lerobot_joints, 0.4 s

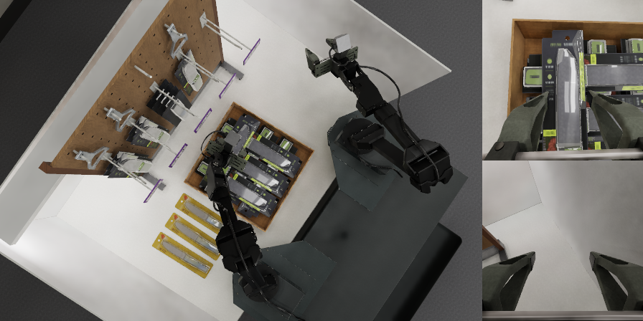R joints -29 -37 60 3 10 3, 288 -433 272, 75 -35 -56, -48 -87 -9, 69. L joints -33 27 18 -50 37 91, 337 -33 89, -1 -54 -84, -100 -7 6, 54. Camera 251 54 1436, 3 -4 -100, -82 -57 0
{"right_j1.pos": -29.4, "right_j2.pos": -37.3, "right_j3.pos": 60.2, "right_j4.pos": 2.5, "right_j5.pos": 9.7, "right_j6.pos": 2.8, "right_grip.pos": 100, "left_j1.pos": -32.9, "left_j2.pos": 26.9, "left_j3.pos": 18.1, "left_j4.pos": -49.8, "left_j5.pos": 36.9, "left_j6.pos": 90.8, "left_grip.pos": 78}

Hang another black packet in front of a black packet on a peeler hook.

{"right_j1.pos": -29.4, "right_j2.pos": -37.3, "right_j3.pos": 60.2, "right_j4.pos": 2.5, "right_j5.pos": 9.7, "right_j6.pos": 2.8, "right_grip.pos": 100, "left_j1.pos": -33.3, "left_j2.pos": 29.7, "left_j3.pos": 18.8, "left_j4.pos": -53.5, "left_j5.pos": 34.6, "left_j6.pos": 95.1, "left_grip.pos": 79}
